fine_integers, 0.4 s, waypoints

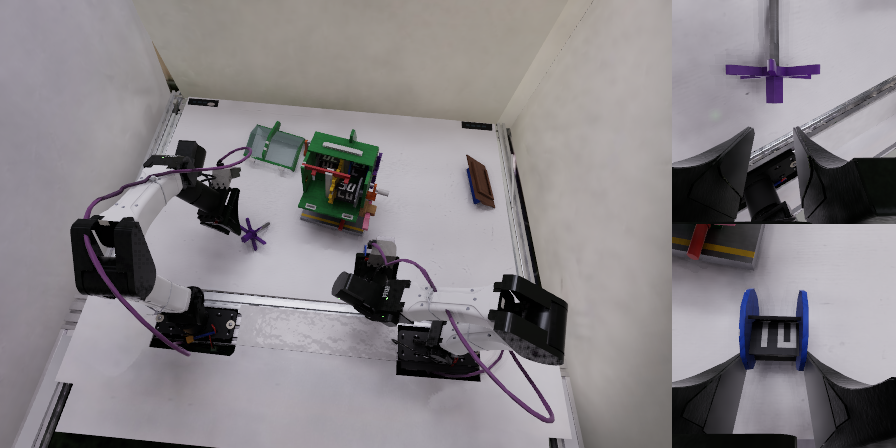R 178 -129 54, 86 1 -51, 1 -100 -1, 52. L 228 246 103, 10 -46 -88, -19 -88 43, 40. Camera -161 -50 922, 47 3 -88, 10 -99 2
17822,-12940,5407,-27196,-47,-15569,5184,22808,24580,10264,26581,-2272,2023,3970

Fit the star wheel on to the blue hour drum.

17812,-12921,5402,-27194,-46,-15568,1087,23334,22105,5823,26497,-2289,2283,4022
